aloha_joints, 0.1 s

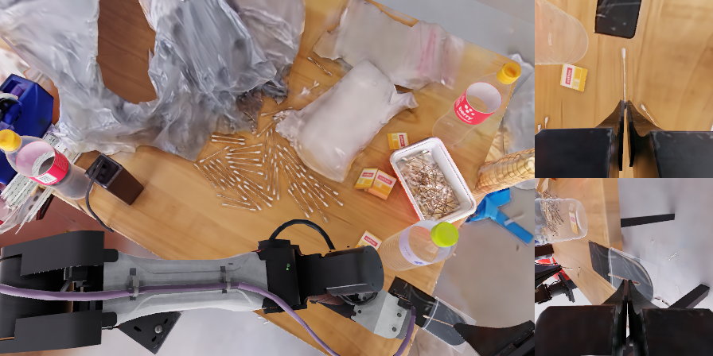R joints -43 121 70 -56 -54 -36, 290 -324 22, 43 71 -56, -3 -61 -79, 0. L joints -53 97 57 -10 9 28, 242 -105 63, 26 -60 -75, -97 -17 -19, 3. Camera 139 0 758, 27 16 -95, 52 -85 0
[-0.925, 1.700, 0.998, -0.169, 0.165, 0.488, 0.03, -0.745, 2.112, 1.229, -0.973, -0.950, -0.636, 0.00]

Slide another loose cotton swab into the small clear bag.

[-0.963, 1.703, 1.055, -0.215, 0.105, 0.445, 0.00, -0.743, 2.115, 1.235, -0.961, -0.921, -0.646, 0.00]
